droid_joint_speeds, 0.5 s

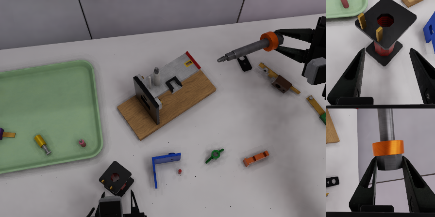R joints -8 111 -87 8 63 -93, 452 -248 226, 48 86 -18, 50 -10 86, 31. L joints -73 94 -29 -8 58 -53, 201 128 60, 88 -3 -48, -5 -100 -2, 56. Camera 71 47 912, 36 -5 -93, -14 -99 0

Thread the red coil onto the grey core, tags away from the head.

[0.00, 0.00, 0.00, 0.00, 0.00, 0.00, 1.00, 0.18, -0.32, 0.40, -0.59, -0.41, 0.69, 0.28]
